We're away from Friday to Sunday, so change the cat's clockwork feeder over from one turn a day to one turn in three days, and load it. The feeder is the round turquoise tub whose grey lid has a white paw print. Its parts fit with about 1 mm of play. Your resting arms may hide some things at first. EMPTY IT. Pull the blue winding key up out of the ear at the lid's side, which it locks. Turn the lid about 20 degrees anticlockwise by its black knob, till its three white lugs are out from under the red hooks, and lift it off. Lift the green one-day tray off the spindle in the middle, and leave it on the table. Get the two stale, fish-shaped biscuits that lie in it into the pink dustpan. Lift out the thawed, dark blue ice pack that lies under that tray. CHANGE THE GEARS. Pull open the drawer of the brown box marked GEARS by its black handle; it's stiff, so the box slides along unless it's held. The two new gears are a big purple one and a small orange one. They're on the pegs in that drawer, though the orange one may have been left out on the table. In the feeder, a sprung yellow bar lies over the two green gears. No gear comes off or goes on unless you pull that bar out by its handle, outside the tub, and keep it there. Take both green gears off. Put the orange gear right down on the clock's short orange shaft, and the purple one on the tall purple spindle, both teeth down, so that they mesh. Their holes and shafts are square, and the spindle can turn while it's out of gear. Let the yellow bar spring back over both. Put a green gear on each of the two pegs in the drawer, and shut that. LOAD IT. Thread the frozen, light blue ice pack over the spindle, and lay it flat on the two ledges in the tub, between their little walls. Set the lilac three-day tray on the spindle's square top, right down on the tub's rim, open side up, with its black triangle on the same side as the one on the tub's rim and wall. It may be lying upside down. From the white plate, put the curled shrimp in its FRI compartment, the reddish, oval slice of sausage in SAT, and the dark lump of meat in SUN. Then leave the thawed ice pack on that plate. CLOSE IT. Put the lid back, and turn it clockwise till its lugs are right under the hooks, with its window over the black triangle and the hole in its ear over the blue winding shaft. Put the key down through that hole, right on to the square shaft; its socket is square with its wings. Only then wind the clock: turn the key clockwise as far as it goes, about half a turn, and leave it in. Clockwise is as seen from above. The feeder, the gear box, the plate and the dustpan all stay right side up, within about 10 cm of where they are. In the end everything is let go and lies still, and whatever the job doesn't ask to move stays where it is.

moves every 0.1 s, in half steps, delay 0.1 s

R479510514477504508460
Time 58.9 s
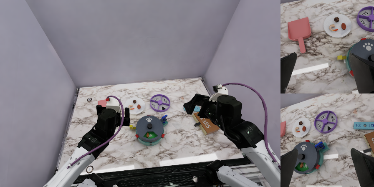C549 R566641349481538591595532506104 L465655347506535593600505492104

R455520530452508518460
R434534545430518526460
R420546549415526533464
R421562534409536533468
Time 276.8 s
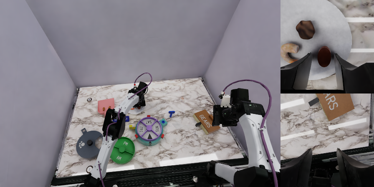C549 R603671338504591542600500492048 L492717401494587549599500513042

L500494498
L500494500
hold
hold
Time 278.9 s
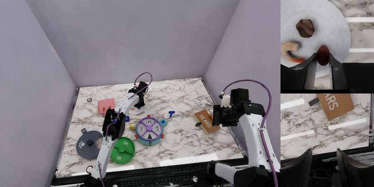C549 R603671338504591542600500492048 L492716401494587549599500512021

L500480498
L500458498
L503424484498494500490
L508392473500486500490
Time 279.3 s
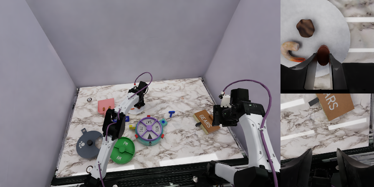C549 R603671338504591542600500492048 L492714401494587549599500513021

L519378435498470500490
L529376396494458501490
L536388359492444503490
L541392343496436502490
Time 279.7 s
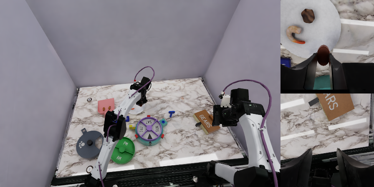C549 R603671338504591542600500492048 L497700395490587549597498524021

L531428340498430504490
L521464345498430504490
L503510372495438508490
L494538399495446508490
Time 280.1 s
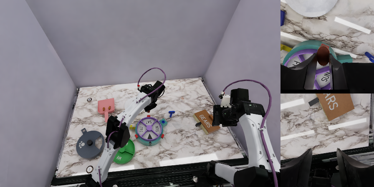C549 R603671338504591542600500492048 L508689372479587544588496548022

L489546435499458508490
L488544457501466506490
L490530479506478504490
L492520495508486503490
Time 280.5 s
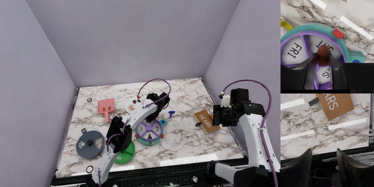C549 R603671338504591542600500492048 L508699361469588535577502564022

L492516501510492503490
L492516503508496503490
L490506501508498503490
L492494501506500502490
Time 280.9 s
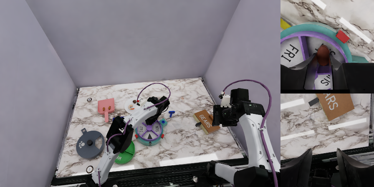C549 R603671338504591542600500492048 L508705360468588535574501567022

L494492501
L494492501504500504490
L494492501504500504490
L494492501504500504490
L494492501
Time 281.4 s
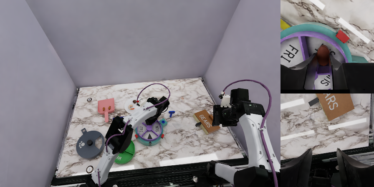C549 R603671338504591542600500492048 L508705360468588536574499567022

L492494501
L492494499
L494496498
L494496496
